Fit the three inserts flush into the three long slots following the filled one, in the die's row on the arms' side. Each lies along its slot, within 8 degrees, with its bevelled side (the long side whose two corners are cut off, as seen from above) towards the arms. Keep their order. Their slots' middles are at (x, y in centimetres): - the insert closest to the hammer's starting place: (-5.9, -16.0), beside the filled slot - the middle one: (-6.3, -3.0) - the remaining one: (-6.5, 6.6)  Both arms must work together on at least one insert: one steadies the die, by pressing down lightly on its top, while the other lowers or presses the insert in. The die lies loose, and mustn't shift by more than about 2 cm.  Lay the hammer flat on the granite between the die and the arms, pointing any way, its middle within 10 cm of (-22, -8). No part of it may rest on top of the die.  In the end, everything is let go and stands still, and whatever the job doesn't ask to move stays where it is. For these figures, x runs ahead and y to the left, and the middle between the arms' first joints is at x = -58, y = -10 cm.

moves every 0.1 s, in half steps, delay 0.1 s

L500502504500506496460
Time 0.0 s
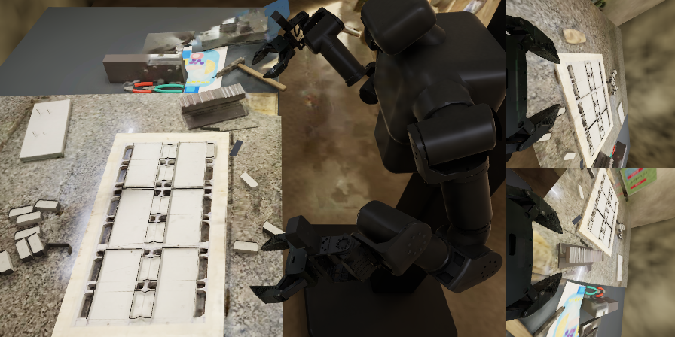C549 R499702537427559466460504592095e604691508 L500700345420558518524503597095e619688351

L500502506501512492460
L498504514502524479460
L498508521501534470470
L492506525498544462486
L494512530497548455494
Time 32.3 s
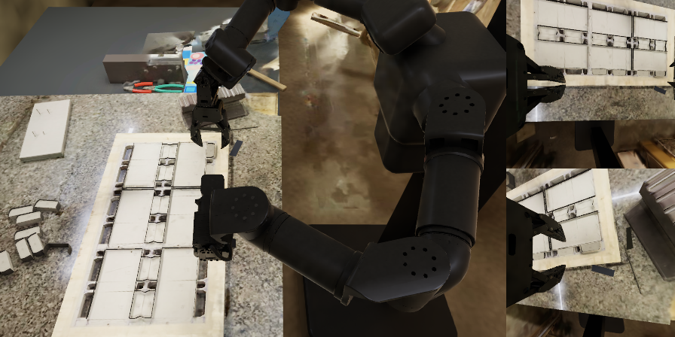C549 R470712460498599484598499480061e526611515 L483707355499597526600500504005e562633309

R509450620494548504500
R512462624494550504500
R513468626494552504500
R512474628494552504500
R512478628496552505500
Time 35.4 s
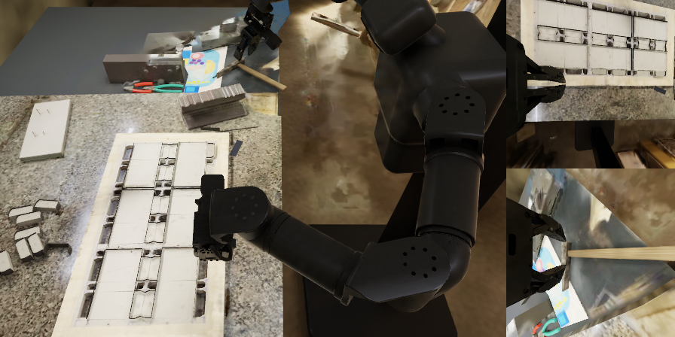C549 R486728605471593524435499424061e567627558 L483707355499597526600500504005e562633309

R504536495
R504544495
R506546496501500498489
R505542498500500500489
R505530498498498499471
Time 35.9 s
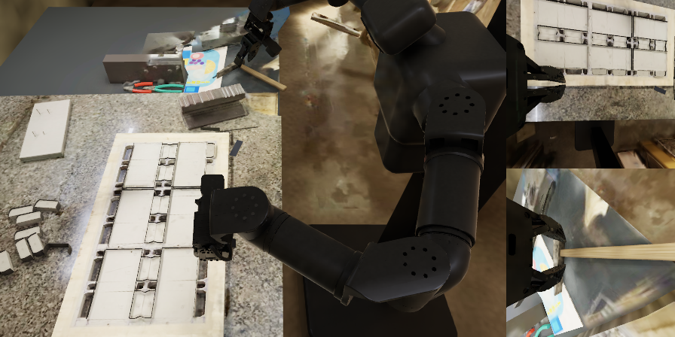C549 R486737604470592524435499424054e565630556 L483707355499597526600500504005e562633309

R505520498499500497476
R502508501501500498460
R501504498501500498463
R502502501501500498474
R503502499500500500477
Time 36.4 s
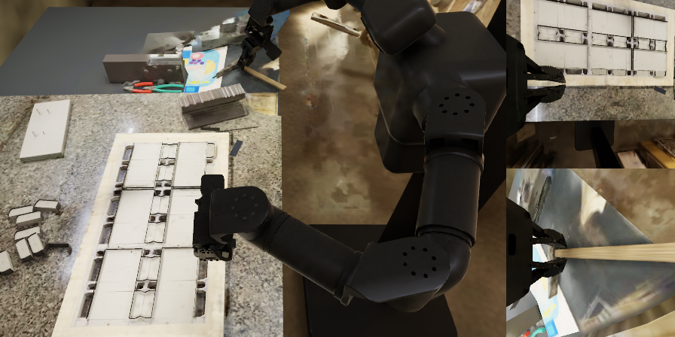C549 R486739604471593523436499424024e564631556 L483707355499597526600500504005e562633309

R501502498500500500477
R503502499500500500477
hold
hold
hold
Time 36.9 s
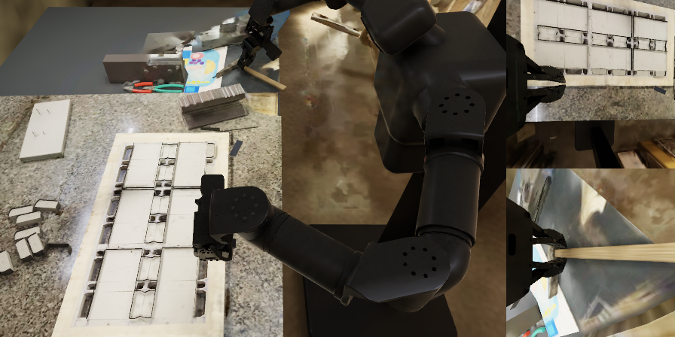C549 R486739604470593523436499424024e564631556 L483707355499597526600500504005e562633309

hold
R501498498
R501494498
R500480500
R499464502
R492424503
R487390499502498505490
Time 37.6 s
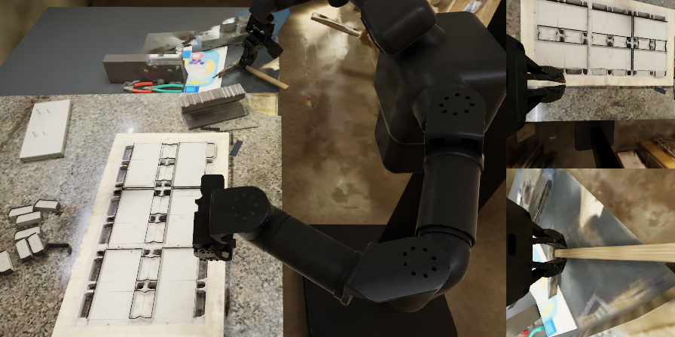C549 R489734603474594523436501423024e569628558 L483707355499597526600500504005e562633309

R484370476501490507490
R489366452500486506490
R496388420499476508490
R500410400499470508490
R511438384500466504490
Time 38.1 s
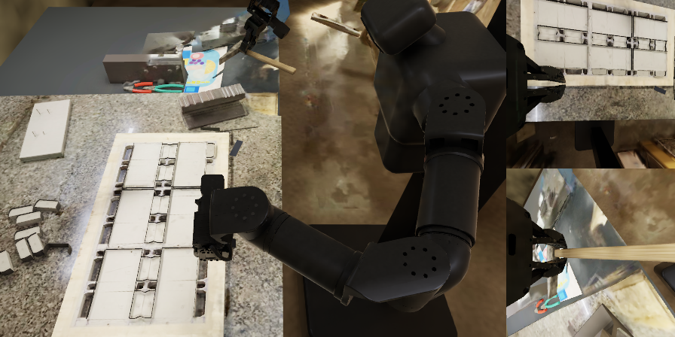C549 R491709587470594518451501413024e582620562 L483707355499597526600500504005e562633309

R509450378500464506490
R510462370498462504490
R512468373500462504490
R509474368500462504490
R511478368500462504490e506486500
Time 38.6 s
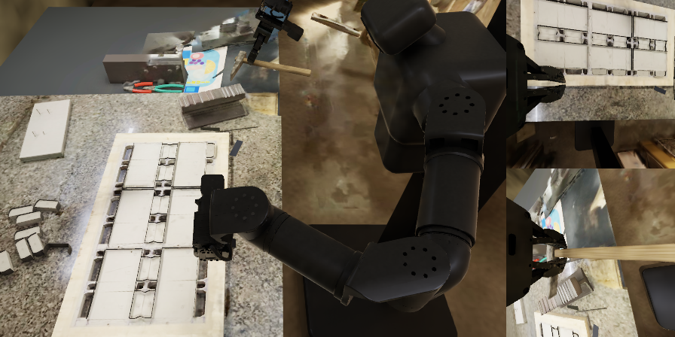C549 R497702553465593506483500402024e591618563 L483707355499597526600500504005e562633309

R508482367498460504490e494486500
R515494365500460500490
R515502364500460500490
R509498359499458502490
R504498361500458504490
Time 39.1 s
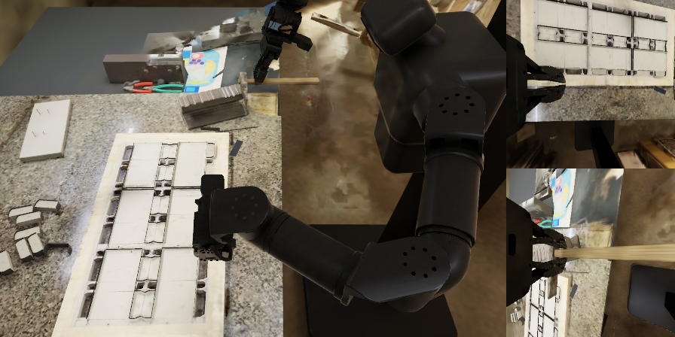C549 R502701518465593493518499402024e586618562 L483707355499597526600500504005e562633309

R501498357498458504490
R501502357499460502490
R499504357499458502490
R500506355499458502490
R499508357499458502490e398552449
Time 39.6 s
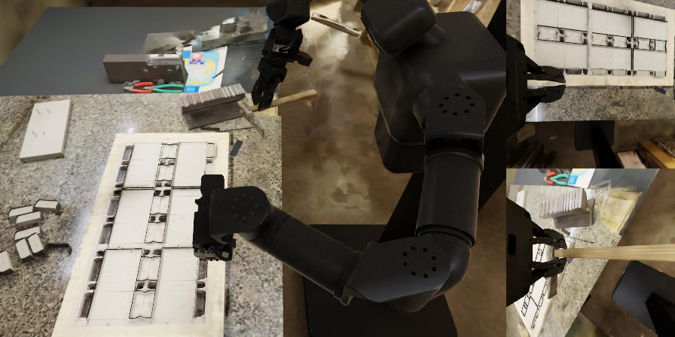C549 R503704484469593481552500414024e566624556 L483707355499597526600500504005e562633309

R497510356497458501490e396558437
R496516353496460500490
R497518356497460501490
R495516355497460501490
R492518356497460501490
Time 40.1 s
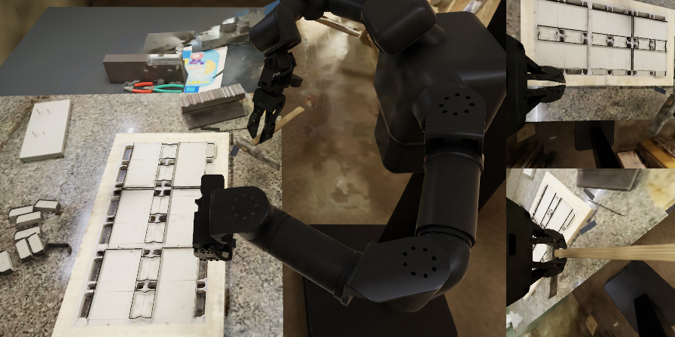C549 R504709449479593471579499439024e542635538 L483707355499597526600500504005e562633309

R492520356498462504490e425534384
R494526359498462504490e438530379
R497532356496462498490
R496542375498466499490
R496548390499470502490
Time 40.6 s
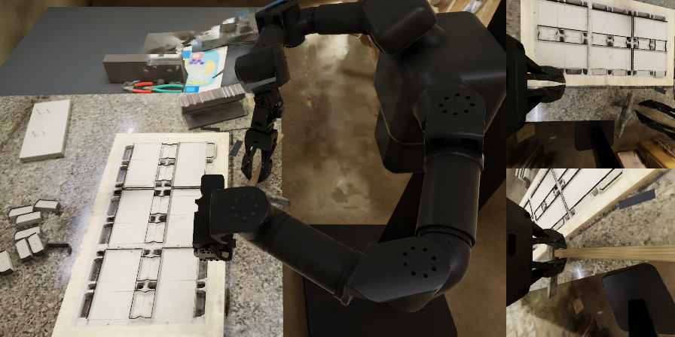C549 R502720417489593465595499468024e528642512 L483707355499597526600500504005e562633309

R498550426499482502490
R499550454499490502490
R497540481e497502481
R499524491e499498493
R495508496
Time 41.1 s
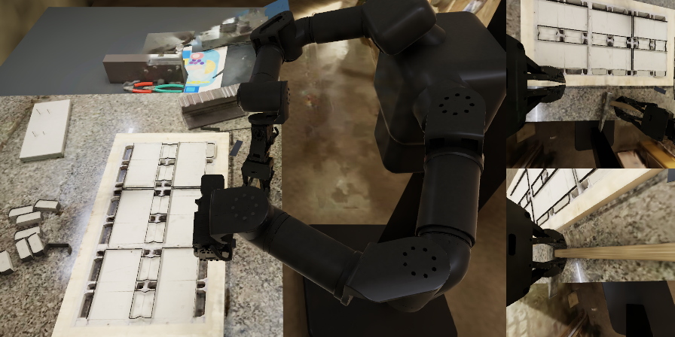C549 R503732407493593464597499477024e525645500 L483707355499597526600500504005e562633309

R492504494
R494502493
R496502494
R497504497
R499504497
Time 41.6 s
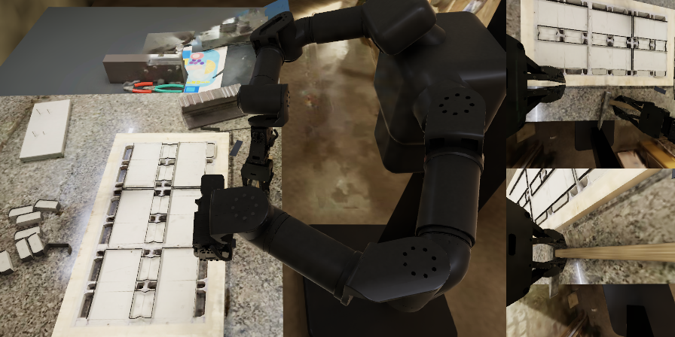C549 R502732406492593464597500477024e525645500 L483707355499597526600500504005e562633309

R500504500
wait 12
R500504500500498500532
R500504500500498500532
R499500502500500500528
R497496501500500500512
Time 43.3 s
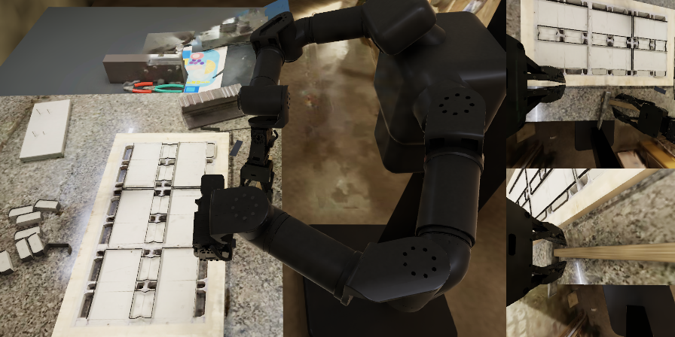C549 R503733406492593464598499478051e525645500 L483707355499597526600500504005e562633309

R497490501
R497482503
R495460507
R494446510
R491430511
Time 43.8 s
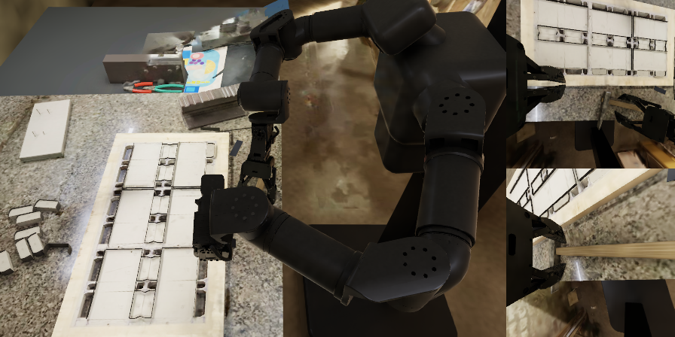C549 R504728408493593464598498478054e525642501 L483707355499597526600500504005e562633309

R492422514
R489426511
R489434511
R492452508e493458512
R491466505e494460510
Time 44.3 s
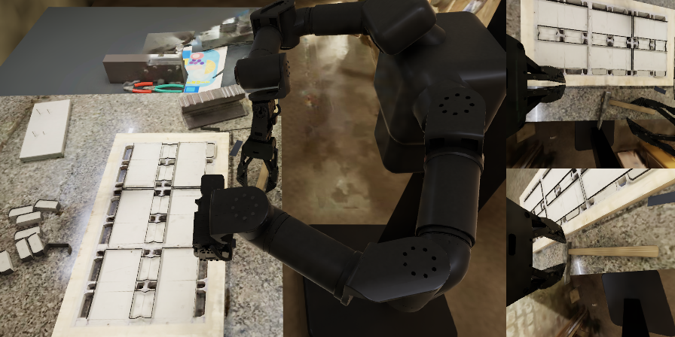C549 R505712410494593463598498478054e523636505 L483707355499597526600500504005e562633309

R490484509
R490492502
R496496500
R496496500
R496496500
R496496500
R496496500
R496496500
R496498500
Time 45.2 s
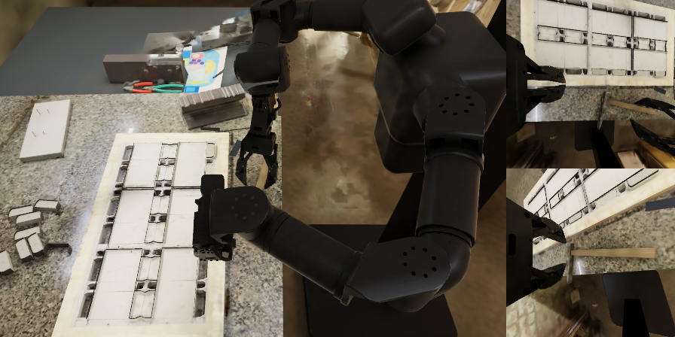C549 R504711411493593464598499478054e523632505 L483707355499597526600500504005e562633309

hold
hold
hold
hold
hold
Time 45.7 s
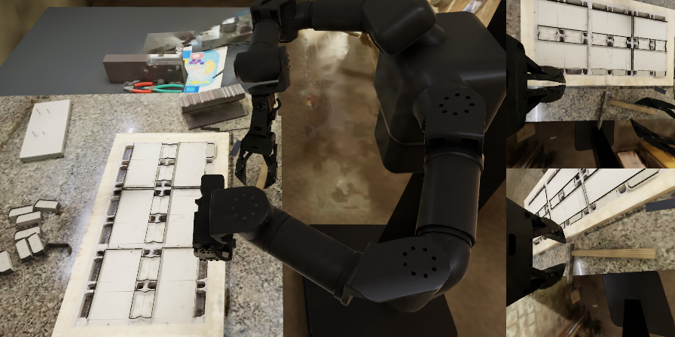C549 R503710411492593463598499478054e523632506 L483707355499597526600500504005e562633309

hold
hold
hold
hold
hold
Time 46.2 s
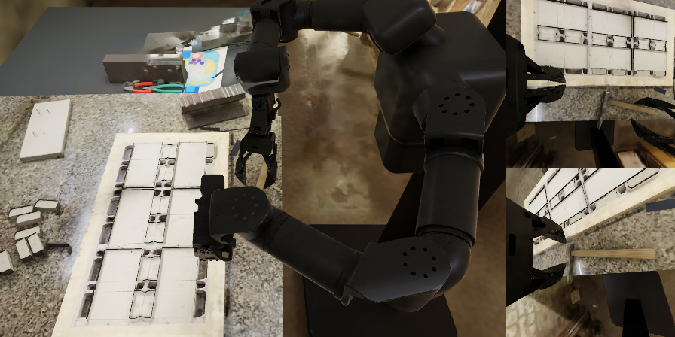C549 R503710411492593464598499478054e523632506 L483707355499597526600500504005e562633309

hold
hold
hold
hold
hold
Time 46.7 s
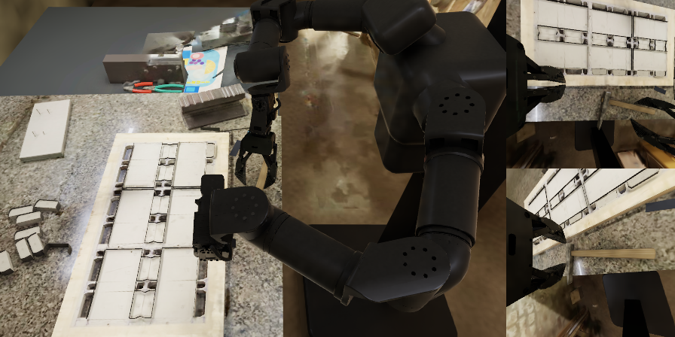C549 R503710411492593464598499478054e523632506 L483707355499597526600500504005e562633309

done
